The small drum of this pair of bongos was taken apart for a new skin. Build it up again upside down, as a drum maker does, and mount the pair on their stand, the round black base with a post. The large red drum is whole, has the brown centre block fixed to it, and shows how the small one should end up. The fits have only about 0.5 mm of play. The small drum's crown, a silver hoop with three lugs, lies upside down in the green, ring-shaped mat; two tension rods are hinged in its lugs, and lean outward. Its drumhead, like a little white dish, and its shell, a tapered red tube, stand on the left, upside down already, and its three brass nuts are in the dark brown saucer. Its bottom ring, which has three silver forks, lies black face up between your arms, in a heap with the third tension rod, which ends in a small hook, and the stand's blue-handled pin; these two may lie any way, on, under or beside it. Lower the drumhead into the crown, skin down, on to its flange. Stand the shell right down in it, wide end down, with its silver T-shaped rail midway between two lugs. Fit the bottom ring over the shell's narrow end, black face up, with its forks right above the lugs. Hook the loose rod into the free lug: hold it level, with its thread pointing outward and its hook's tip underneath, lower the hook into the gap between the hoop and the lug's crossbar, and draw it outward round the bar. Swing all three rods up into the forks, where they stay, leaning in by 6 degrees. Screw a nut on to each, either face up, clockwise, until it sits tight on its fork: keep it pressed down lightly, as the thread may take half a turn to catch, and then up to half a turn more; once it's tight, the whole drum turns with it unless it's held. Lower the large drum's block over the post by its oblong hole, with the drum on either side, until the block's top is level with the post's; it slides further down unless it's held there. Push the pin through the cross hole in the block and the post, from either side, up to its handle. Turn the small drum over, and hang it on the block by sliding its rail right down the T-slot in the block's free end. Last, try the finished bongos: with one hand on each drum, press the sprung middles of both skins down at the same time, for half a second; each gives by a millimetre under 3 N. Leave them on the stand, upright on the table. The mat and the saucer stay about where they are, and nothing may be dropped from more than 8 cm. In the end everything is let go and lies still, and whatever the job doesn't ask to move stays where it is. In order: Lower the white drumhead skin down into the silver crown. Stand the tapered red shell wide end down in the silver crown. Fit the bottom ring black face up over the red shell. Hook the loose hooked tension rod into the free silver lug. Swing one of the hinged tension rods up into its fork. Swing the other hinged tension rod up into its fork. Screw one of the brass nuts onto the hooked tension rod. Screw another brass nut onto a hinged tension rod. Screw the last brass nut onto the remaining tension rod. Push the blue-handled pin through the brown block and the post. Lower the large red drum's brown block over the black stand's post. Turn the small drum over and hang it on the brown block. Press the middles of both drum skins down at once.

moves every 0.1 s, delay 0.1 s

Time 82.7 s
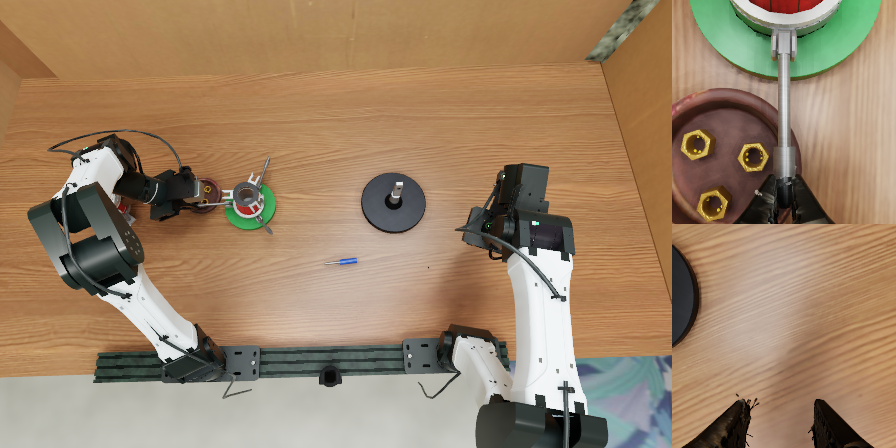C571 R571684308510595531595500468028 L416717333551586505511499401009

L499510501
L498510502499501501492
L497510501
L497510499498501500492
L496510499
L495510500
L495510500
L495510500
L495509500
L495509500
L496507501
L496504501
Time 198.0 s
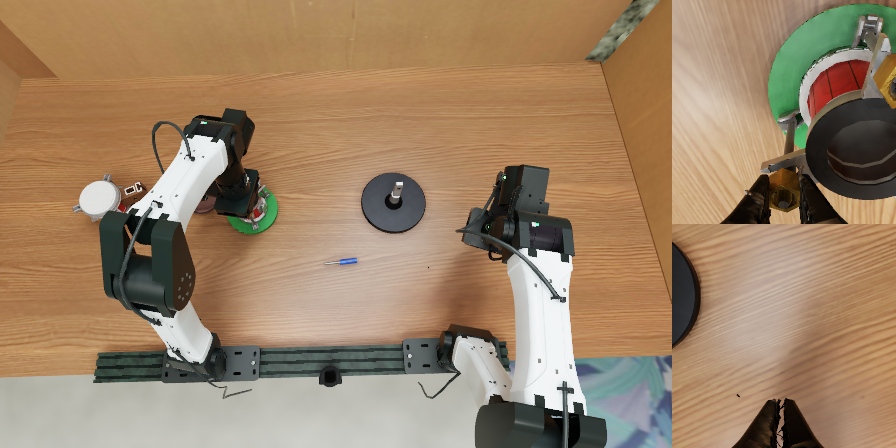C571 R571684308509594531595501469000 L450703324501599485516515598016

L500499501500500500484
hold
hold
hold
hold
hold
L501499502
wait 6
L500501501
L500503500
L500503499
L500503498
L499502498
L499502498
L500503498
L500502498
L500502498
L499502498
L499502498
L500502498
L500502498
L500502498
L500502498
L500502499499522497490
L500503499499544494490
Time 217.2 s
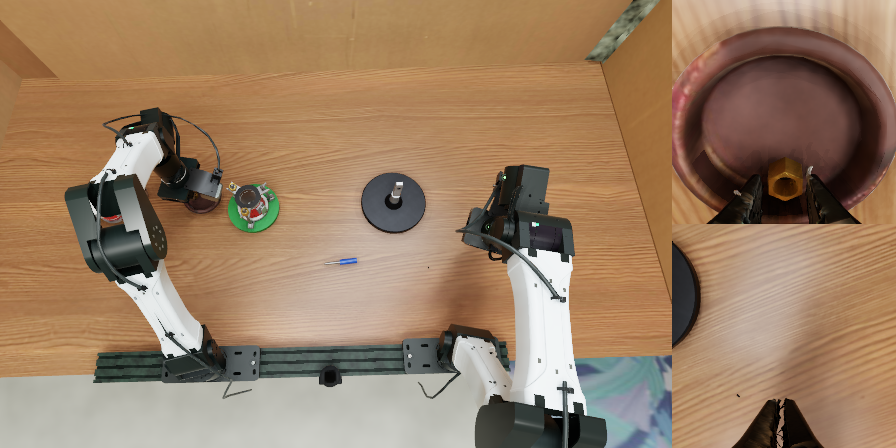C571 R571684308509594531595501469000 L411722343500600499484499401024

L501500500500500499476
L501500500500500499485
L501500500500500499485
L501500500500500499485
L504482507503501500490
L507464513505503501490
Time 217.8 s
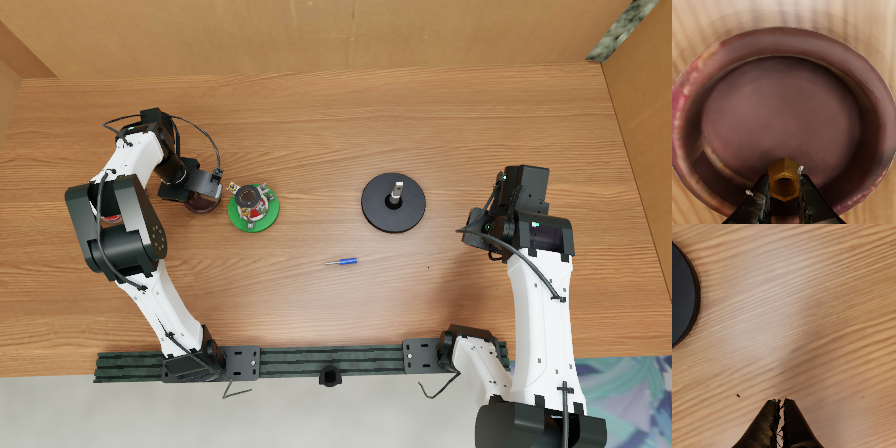C571 R571684308509594531595501469000 L411722343500600499484499401015

L507445514506503501490
L504430517509502502490
L509417514510496502490
L513408513511491502490
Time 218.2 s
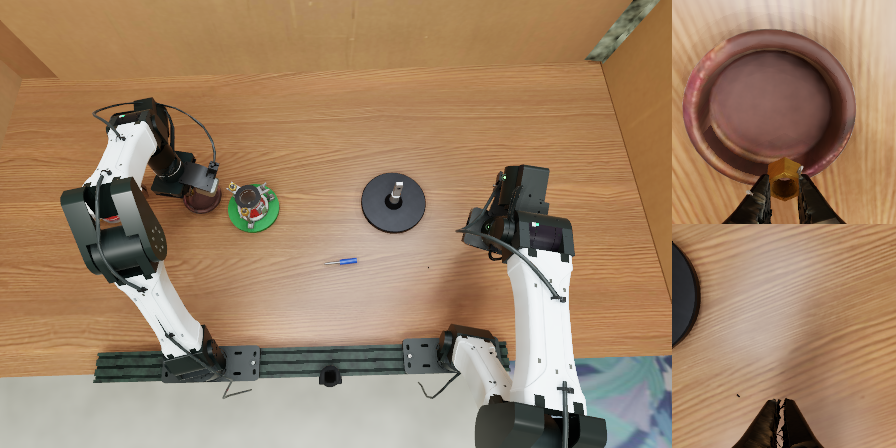C571 R571684308509594531595501469000 L411709342501600495484495401015

L519427510510477501490
L522451507508466501490
L524476501504457499490
L524488500503453499490
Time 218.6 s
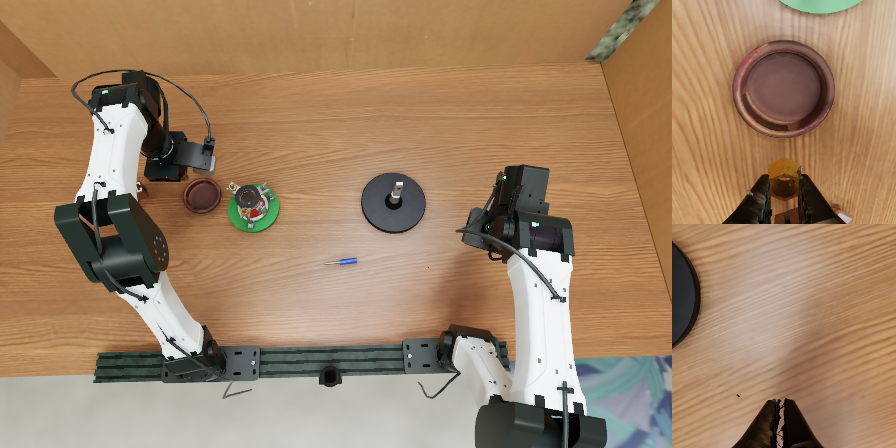C571 R571684308509594531595501469000 L416695343500600497509497400015

L525488500504451499490
L527488497504451498490
L529485498505451498490
L529483499506450498490
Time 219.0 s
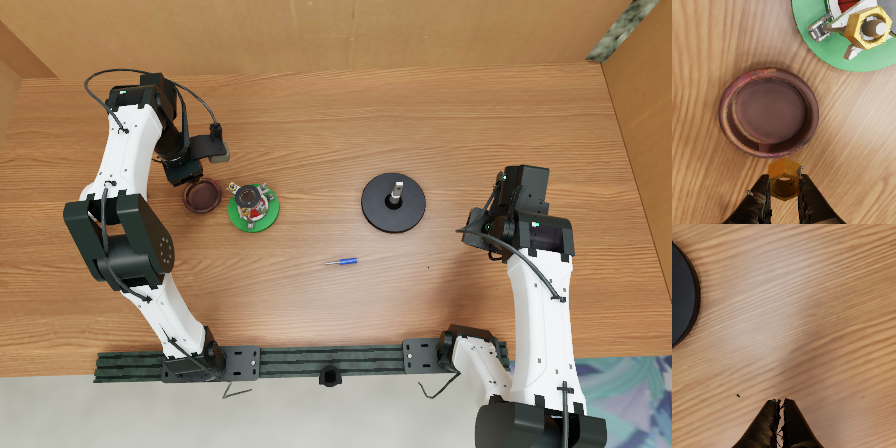C571 R571684308509594531595501469000 L423696341501600496552496415015

L529483499506450498490
L529484498505450498490
L529484498504450498490
L528485499504450497490
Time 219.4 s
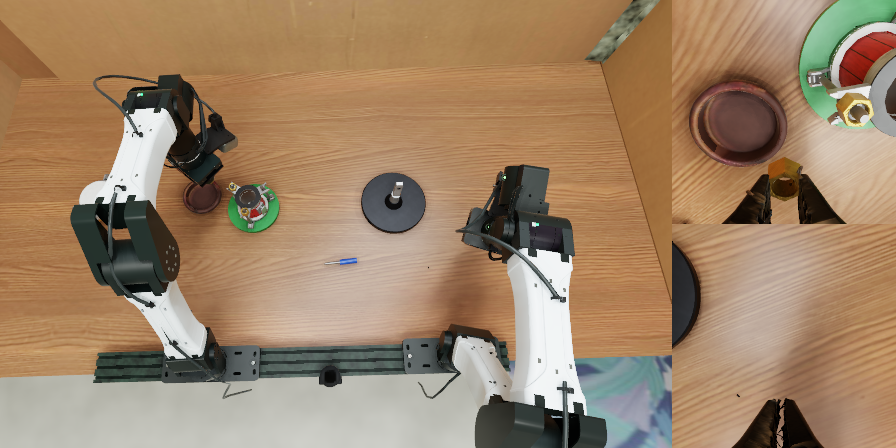C571 R571684308509594531595501469000 L431696341502600498585497447015

L528485499504450497490
L528485498504450497490
L528484498504450497490
L528484498504450497490
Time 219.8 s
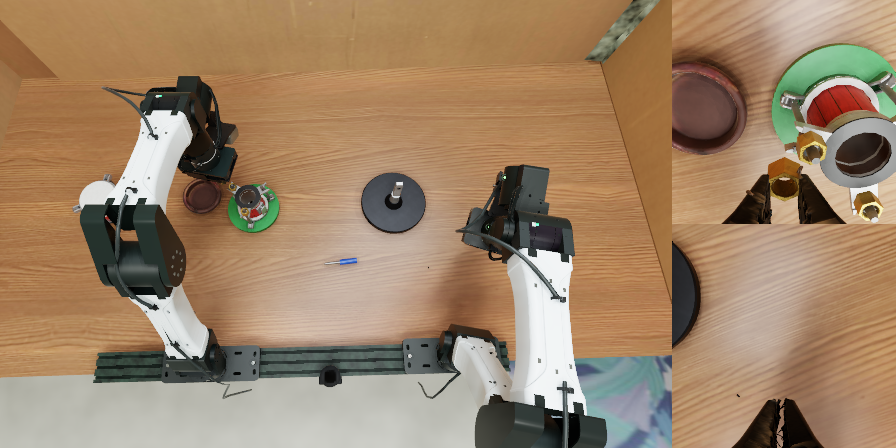C571 R571684308509594531595501469000 L438696340504600499599496490015

L527484498503450497490
L527485497503450496490
L527485497503450496490
L527485497502450496490
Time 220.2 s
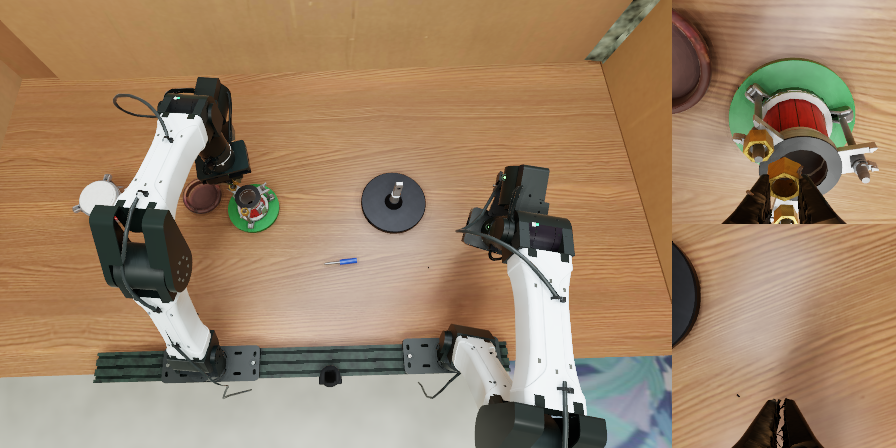C571 R571684308509594531595501469000 L446696340505600500593495536015

L527485497502450496490
L527486498502450496490
L525489497502453496490
L524491497501455496490
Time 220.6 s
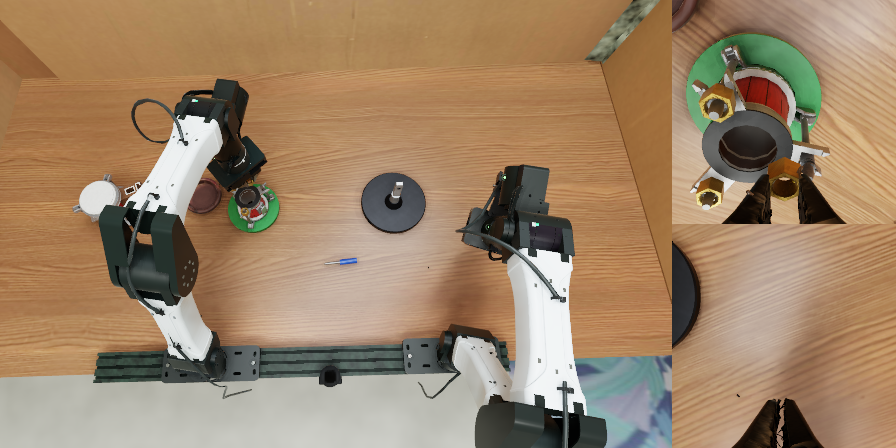C571 R571684308509594531595501469000 L454696339507600501568495573015

L517494497502467497490
L511496498503479498490
L505496497503488499490
L504493498503494500490
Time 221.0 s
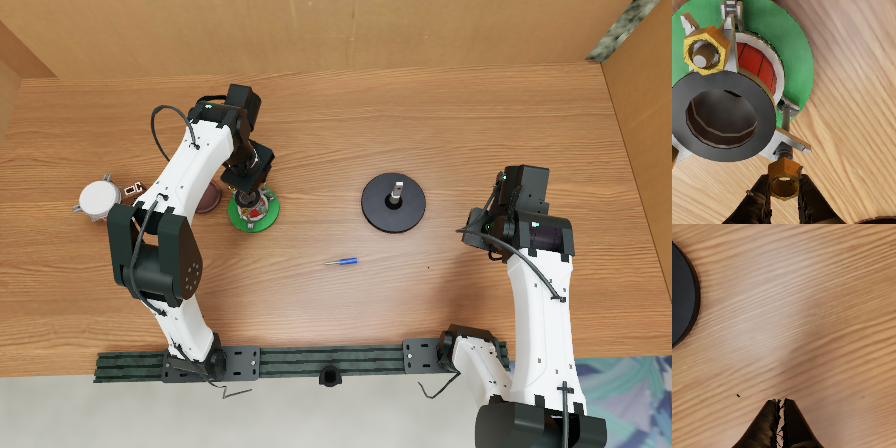C571 R571684308509594531595501469000 L457699339508600501547495588015

L504489499504497500490
L504488500504498500490
L504488500504499500490
L504488500504499500490
